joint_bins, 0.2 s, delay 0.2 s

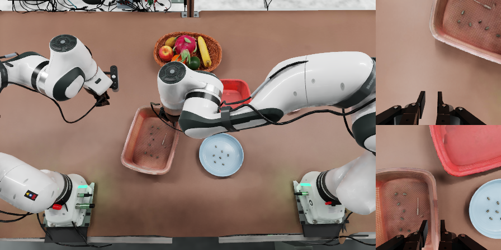R joints 37 22 33 -104 -13 123 91, 233 61 196, 0 -1 -100, -25 -97 1, 24. L joints -27 -21 0 -156 1 135 55, 345 356 189, 0 0 -100, -100 -9 0, 22. Camera -89 23 1049, 35 0 -94, -1 -100 0

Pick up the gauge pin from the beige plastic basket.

138 142 124 139 122 130 136 68 128 128 128 128 128 128 128 63
